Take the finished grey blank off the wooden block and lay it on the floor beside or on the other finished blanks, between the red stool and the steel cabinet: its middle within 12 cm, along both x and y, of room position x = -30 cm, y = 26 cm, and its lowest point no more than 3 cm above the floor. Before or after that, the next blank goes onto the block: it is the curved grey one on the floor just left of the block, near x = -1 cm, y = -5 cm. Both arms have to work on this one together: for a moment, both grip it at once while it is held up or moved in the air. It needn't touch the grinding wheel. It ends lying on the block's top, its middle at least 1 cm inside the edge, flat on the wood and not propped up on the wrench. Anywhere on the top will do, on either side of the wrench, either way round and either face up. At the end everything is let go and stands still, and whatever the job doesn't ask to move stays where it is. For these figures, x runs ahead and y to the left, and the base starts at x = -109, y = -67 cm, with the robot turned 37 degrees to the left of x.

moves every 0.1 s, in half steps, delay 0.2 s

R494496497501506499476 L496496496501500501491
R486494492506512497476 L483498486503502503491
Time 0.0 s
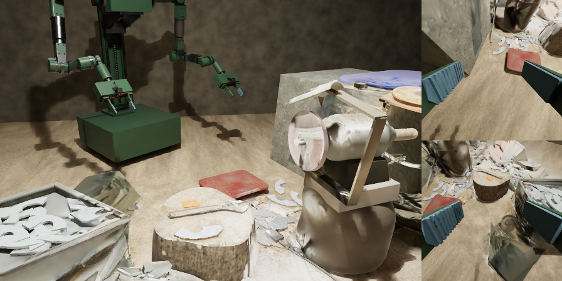C521 R407596595550569448428500431086e311560690 L541609737550567445426499432086e452561842 E500547

R474486486510524496491 L475494477
R464480480513534493500 L470490471504502504500
R458476477515542490500 L459482461507504507500
R454474476518546490500 L455476452507506507500
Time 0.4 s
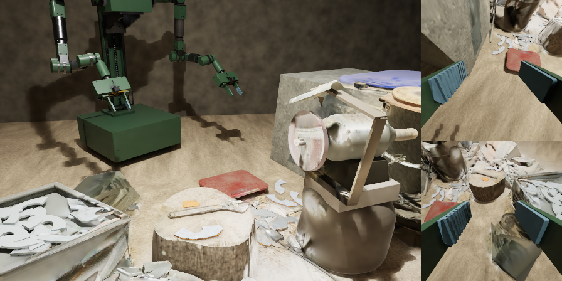C521 R403593592544570444417508445063e315560692 L539606735549569446426499433078e451561839 E500547

R454470476518546490500 L449474446507506507500
R453470474518546490500 L446470443510504507500
R453470474518548490500 L443468440510504507500
R453470474518548490500 L443468440509506508500
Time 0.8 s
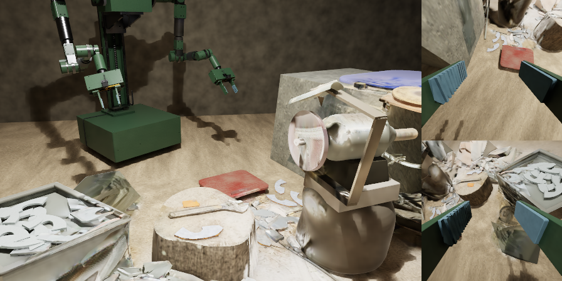C521 R394587587531574441405520475063e325559695 L531601726544574449424500435078e451561831 E500547

R454470476518546490500 L445468442509506508500
R454470476520546488500 L446466440507506507500
R454470476520548488500 L446468440510506507500
R453468474518548490500 L445468442510506507500
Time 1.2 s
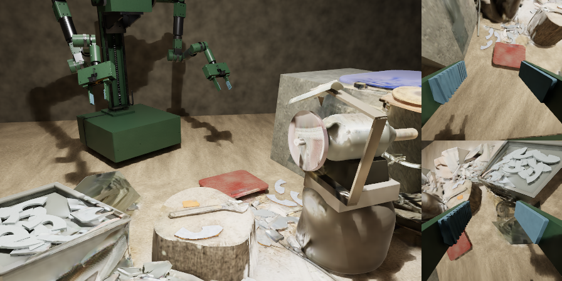C521 R383581582516581443405529514063e337555691 L520594714538579452422500438078e450559817 E500547

R453470474518546490500 L445466442509506508500
R456470474518546490500 L445466442509506508500e520478442
R454468476518548490500 L446466440509504505500e528474444
R454466473517548488500 L446464440509506505500
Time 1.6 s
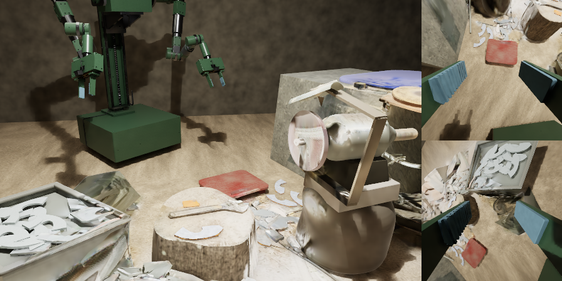C521 R372573576503588453423532555063e349547681 L508586700531585457419500442078e451554801 E500547

R454468473517546488500 L446466443510506507500
R453468474520548488500 L445464442510506507500
R453468474520548488500 L445464442510506507500e531460441
R453466474518546490500 L445464442507504507500e541456442
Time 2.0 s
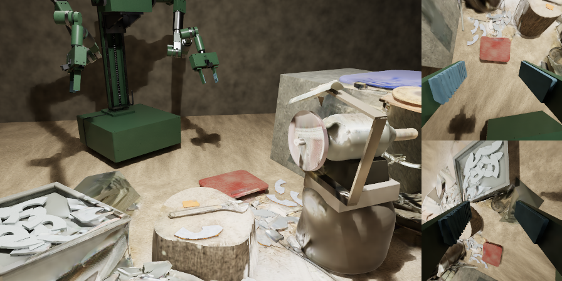C521 R363567571496593464448529580063e355539669 L500580690527589462417501444078e454549789 E500547

R453468474518546490500 L449462443509506505500
R454468473518548487500 L449464443511506505500
R453468474518548487500 L448464445509506505500e520446442
R453468474518546490500 L451466450506504506500e530446451
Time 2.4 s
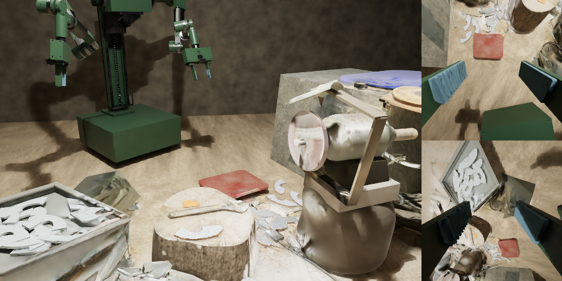C521 R352560565494598482488517598063e356526652 L488572677520593469415501448078e459538775 E500547

R458470477517542491500 L464472460506504503500
R464474480515536490500 L470480468506504503500
R474482486510526493500e468474461 L474486478504504504500e522468477
R481488491507516496500e471488475 L481490485e535474486
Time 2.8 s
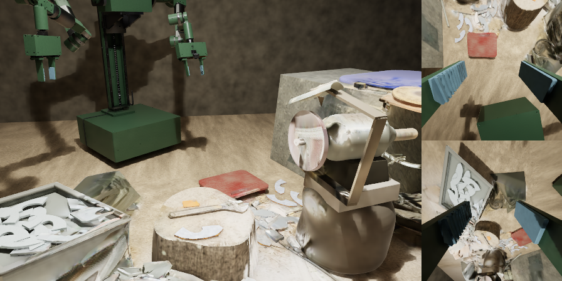C521 R344554561497600494518506598063e354516641 L481567669516595472414500450078e462529766 E500547

R489496495503506497500 L491494492
L496502499
L494502500
L494502500
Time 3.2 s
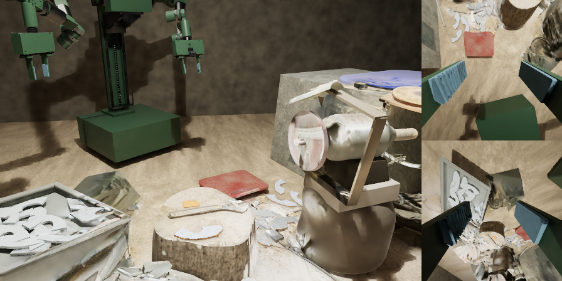C521 R339552559499600499529501596063e349512635 L477564666514595473413499451078e466525763 E500547

L494502500
L494502500
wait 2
B505499503
B509497505
B514496507
B517495507
B518494508
B519494508
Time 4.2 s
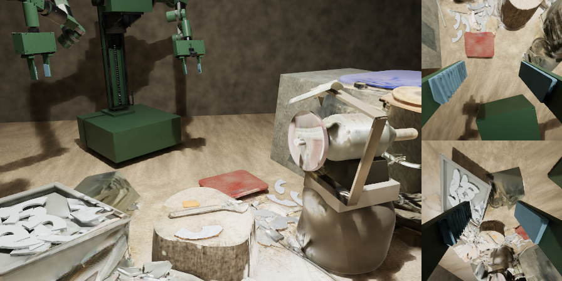C521 R342552557500600499528501596063e351512634 L479564665514595474413499451078e467525762 E500547

B519494508
B519494509
B519494508
B518494508
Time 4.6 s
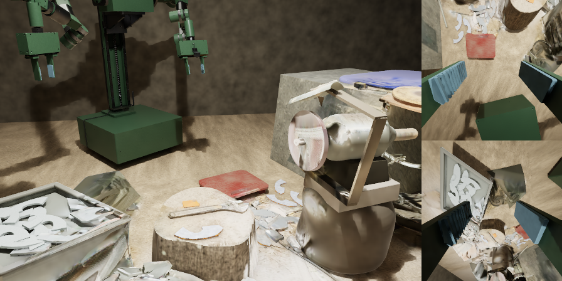C521 R349552552500600499527501596063e356512629 L484564662515595474414499449078e470525759 E500547

B518494509
B518494509
B518494508
B519494508
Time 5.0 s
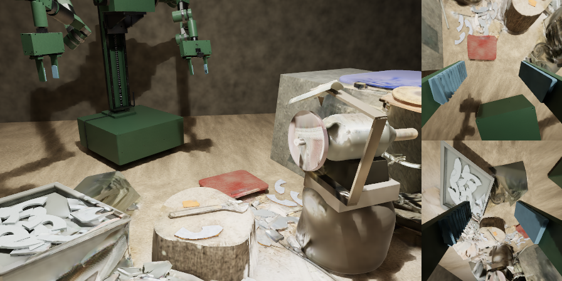C521 R355552548500600499525501597063e361512624 L488564660515595474415499448078e472525756 E500547

B519494508
B519494508
B518494509
B518494509
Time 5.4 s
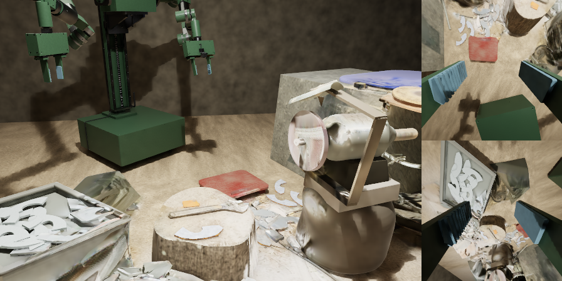C521 R361552543500600499524501597063e366512620 L492564658516595474416499446078e475525754 E500547

B518494509
B518494508
B519494508
B519494508
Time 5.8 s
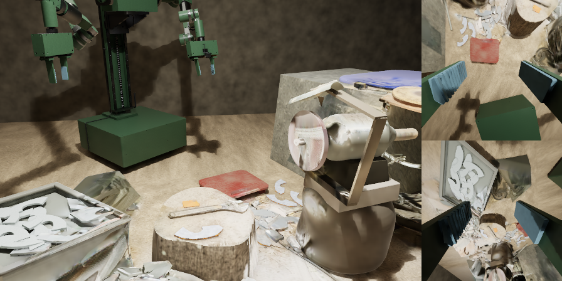C521 R368552539500600499522501598063e372512616 L497564656516595475417499445078e478525752 E500547

B519494508
B518494509
B518494509
B518494508
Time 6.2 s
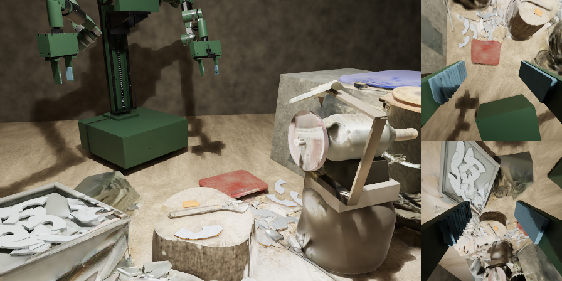C521 R374552535500600499520501598063e377512612 L501564653516595475417499444078e481525749 E500547

B518494509
B519494508
B519494508
B519494508
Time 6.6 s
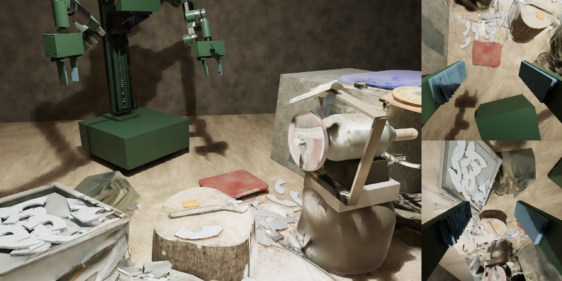C521 R379552531500600499519501598063e381512608 L505564652517595475418499442078e484525747 E500547

B518494508
B518494509
B518494509
B518494509
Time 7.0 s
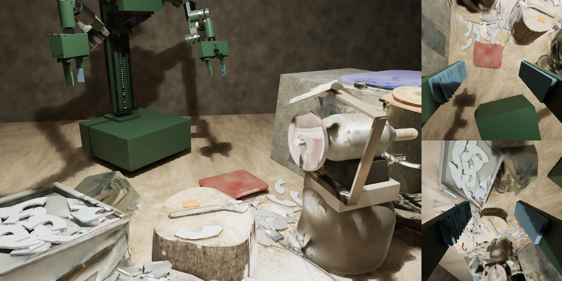C521 R386552527500600499517501598063e386512604 L510564650517595475419499441078e487525745 E500547

B519494509
B519494508
B519494508
B518494508
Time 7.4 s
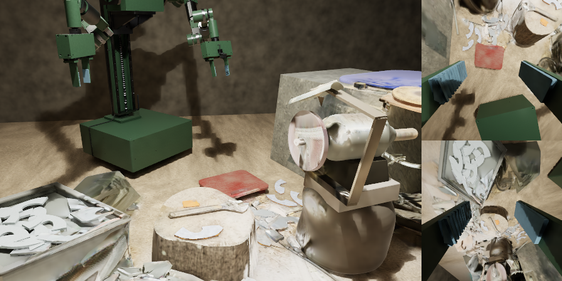C521 R393552523500600499516501599063e392512600 L514564648518595476420499440078e490525743 E500547

B518494508
B518494508
B518494508
B518494509
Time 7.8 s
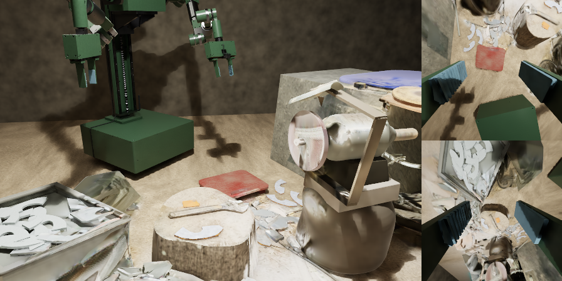C521 R399552520500600499514501599063e397512596 L519564646518595476421499438078e493525740 E500547

B518494509
B518494508
B519494509
B519494508
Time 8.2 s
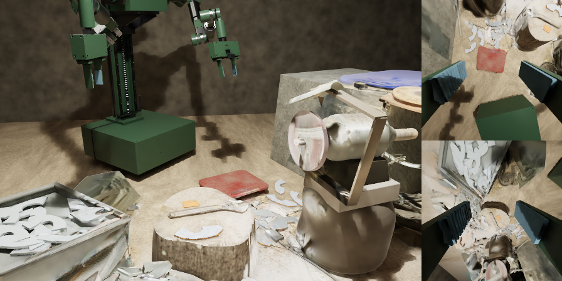C521 R406552516500600499512501599063e403512593 L523564645518595476422499437078e496525738 E500547

B519494508
B518494509
B518494508
B518494508
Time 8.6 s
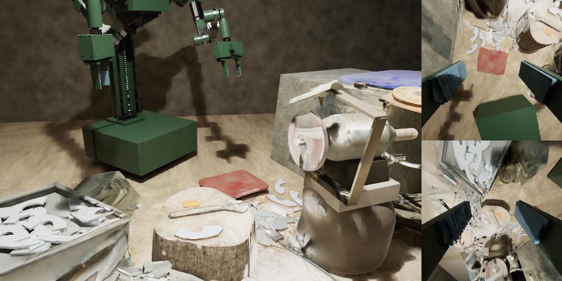C521 R413552512500600499511501599063e408512589 L528564643519595477423499436078e499525736 E500547

B518494508
B518494509
B518494509
B518494508
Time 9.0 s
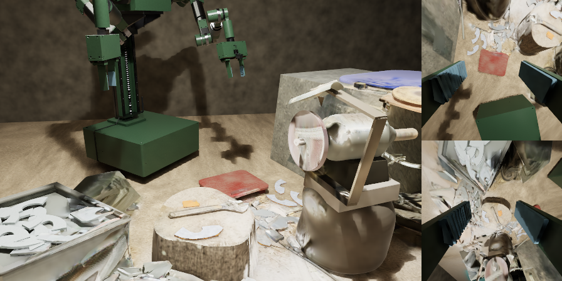C521 R419552509500600499509501600063e414512586 L533564641519595477424499435078e502525734 E500547

B518494508
B518494508
B518494508
B519494509
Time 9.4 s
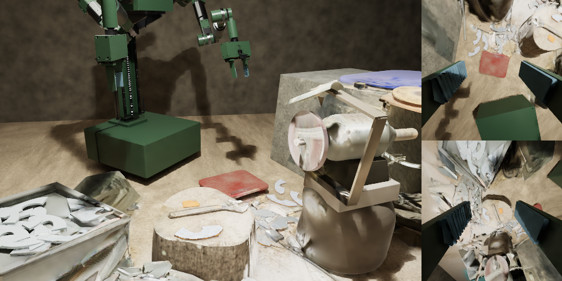C521 R426552506500600499508501600063e419512582 L537564640519595477425499433078e505525732 E500547

B519494509
B519494509
B518494508
B518493508
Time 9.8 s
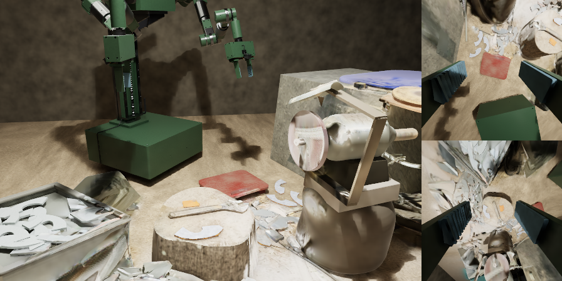C521 R434552502500600499506501600063e426512578 L543564638520595478427499432078e509525730 E500547

B518493508
B518493508
B518494508
B518494509
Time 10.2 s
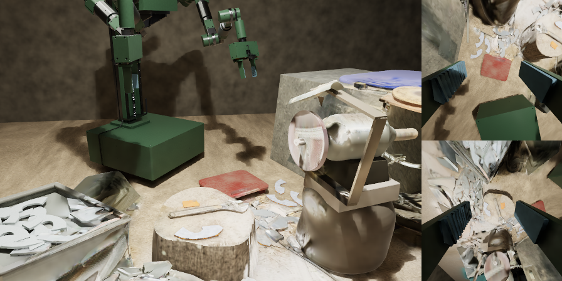C521 R441552499500600499504501600063e431512575 L548564637520595478428499431078e512525728 E500547

B518494509
B518494508
B518494508
B518494509
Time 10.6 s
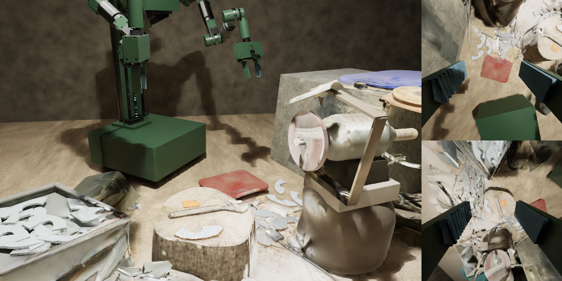C521 R447552496500600499503501600063e436512572 L552564636521595478429499430078e515525726 E500547

B518494508
B518494508
B519494509
B519494508
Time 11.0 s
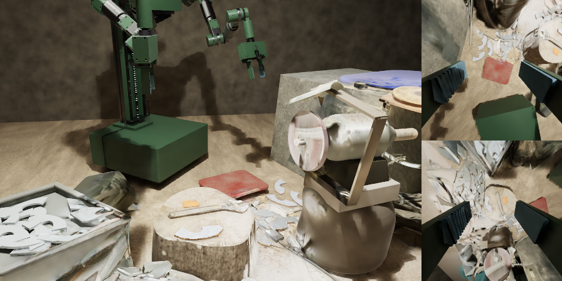C521 R455552493500600499501501600063e443512569 L557564634521595479430499429078e519525724 E500547

B519494508
B518494509
B518494508
B518495508
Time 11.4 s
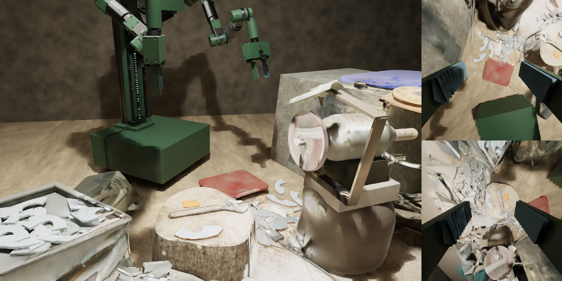C521 R461552490500600499499501600063e448512566 L561564633521595479431499428078e522525722 E500547

B518495509
B518495508
B518495508
B519495509
